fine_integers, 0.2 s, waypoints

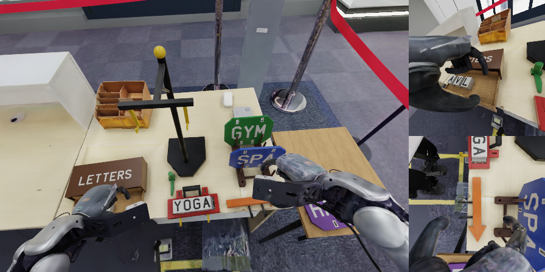R 395 -198 170, 0 32 -95, 100 6 2, 76, tips 72 60 133, 64 161 132, 38 110 68, 21 117 74, -1 120 70. L 374 203 96, 7 -26 -96, -99 -12 -4, 48, tips 54 -87 138, 44 -152 138, 17 -115 74, -1 -124 83, -22 -128 77. Camera 227 -36 638, 58 0 -82, -4 -100 -3
39539,-19792,17034,-19825,-21142,-3432,7603,7189,5989,13264,6425,16142,13190,3757,11023,6801,2065,11657,7396,-89,11989,6967,37414,20267,9604,22180,-19826,3333,4772,5440,-8734,13779,4389,-15199,13812,1688,-11543,7424,-75,-12442,8345,-2232,-12787,7721

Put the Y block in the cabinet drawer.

39542,-19784,17042,-19822,-21137,-3445,7824,7194,6052,13272,6431,16176,13188,3757,11023,6801,2065,11658,7396,-89,11989,6966,37647,18878,9183,22100,-19764,3436,5206,5440,-8770,13774,4384,-15172,13807,1688,-11544,7423,-75,-12443,8341,-2231,-12787,7718
